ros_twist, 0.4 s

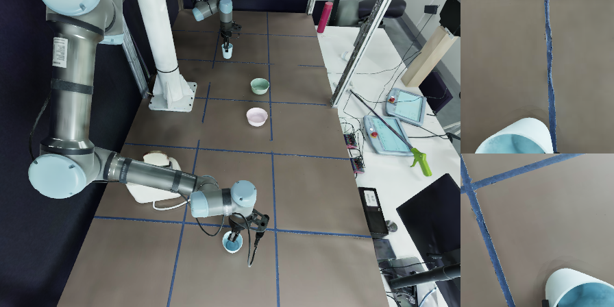R 429 -854 79, -4 -9 -99, -36 -93 10, 3. L 302 392 91, 0 11 -99, -2 -99 -11, 3. Camera 418 -1135 1015, -3 58 -82, 100 6 1

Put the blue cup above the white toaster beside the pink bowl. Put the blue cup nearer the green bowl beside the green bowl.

right_twist: {linear: {x: 0.000, y: 0.000, z: 0.029}, angular: {x: 0.00, y: 0.00, z: 0.00}}
right_gripper: {position: 0.000}
left_twist: {linear: {x: -0.001, y: -0.002, z: 0.054}, angular: {x: 0.00, y: 0.00, z: 0.00}}
left_gripper: {position: 0.000}
